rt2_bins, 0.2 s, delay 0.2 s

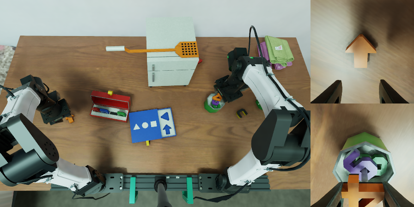R 353 -264 104, -1 0 -100, -90 -43 0, 38. L 266 420 64, -2 -1 -100, 50 -87 0, 39. Camera 67 33 794, 34 -1 -94, 0 -100 1

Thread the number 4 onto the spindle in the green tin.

0 129 128 128 129 128 128 167 128 128 128 128 128 128 144
